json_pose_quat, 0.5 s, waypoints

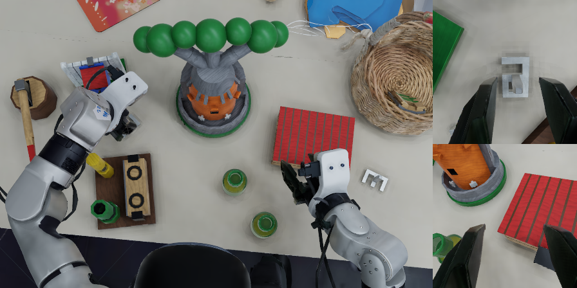R 274 -140 109, 74 41 -54, 31 -91 -26, 49. L 347 177 35, 19 -19 -96, -67 -74 2, 35. Camera 96 -14 917, 24 2 -97, 7 -100 0
{"right": {"position": [0.274, -0.140, 0.109], "rotation": [0.192, -0.874, -0.081, -0.439], "gripper": 0.049}, "left": {"position": [0.347, 0.177, 0.035], "rotation": [0.056, 0.926, -0.353, 0.122], "gripper": 0.035}}

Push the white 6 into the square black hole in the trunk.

{"right": {"position": [0.256, -0.087, 0.148], "rotation": [0.499, -0.750, -0.238, -0.363], "gripper": 0.050}, "left": {"position": [0.345, 0.179, 0.059], "rotation": [0.047, 0.928, -0.349, 0.121], "gripper": 0.000}}
